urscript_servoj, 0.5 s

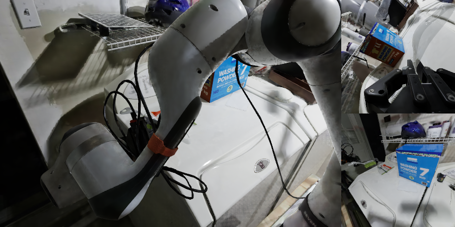R joints 23 39 41 -105 -65 54 37, 409 228 133, 24 -96 -13, -53 -2 -85, 9. Camera 5 511 539, 66 -48 -57, -57 -82 3
servoj([0.3941, 0.6859, 0.7139, -1.8253, -1.1391, 0.9355, 0.6457])
rq_move(228)

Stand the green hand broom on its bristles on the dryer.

servoj([0.4108, 0.7711, 0.6744, -1.8102, -1.1574, 0.9855, 0.7146])
rq_move(255)
